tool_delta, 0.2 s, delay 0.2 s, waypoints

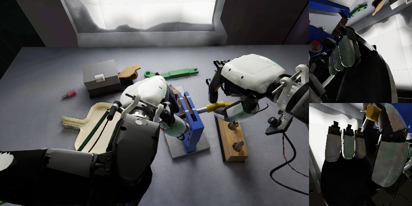R 127 365 240, -81 58 -11, 25 17 -95, 15, tips 47 92 67, 47 51 70, 23 73 8, 36 71 -7, 49 71 -22. L 40 372 216, 81 55 21, -25 1 97, 28, tips 28 -100 76, 28 -44 79, 18 -73 13, 35 -70 1, 50 -70 -13. Camera 500, -3 82 57, 100 4 0

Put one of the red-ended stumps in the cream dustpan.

R501500499500501500485t500500500i500500500 L502501503500501501498t500500500i500500500
